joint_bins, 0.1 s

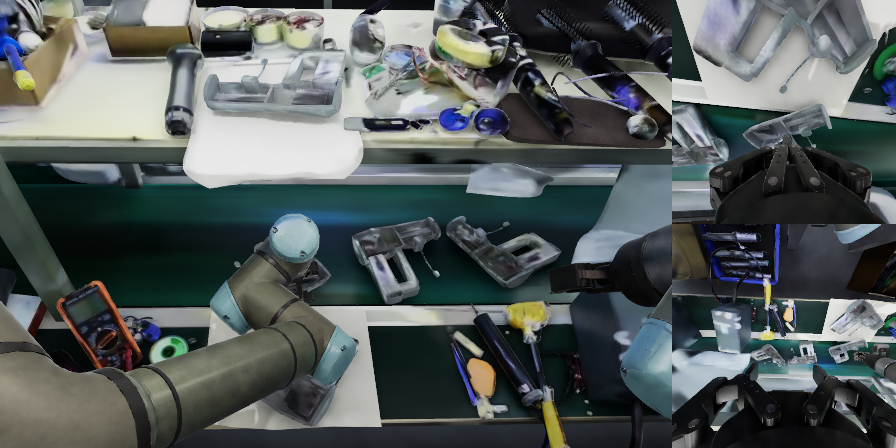R joints 45 -127 110 -95 -71 -41, 372 -360 428, 48 0 -88, 0 100 -1, 87. L joints 49 -70 107 -143 -68 -45, 616 71 117, 42 12 -90, -14 99 7, 0. Camera -4 -4 952, 68 -3 -73, -2 -100 2

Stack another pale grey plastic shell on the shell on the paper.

128 128 128 128 128 128 254 130 135 121 132 129 123 118
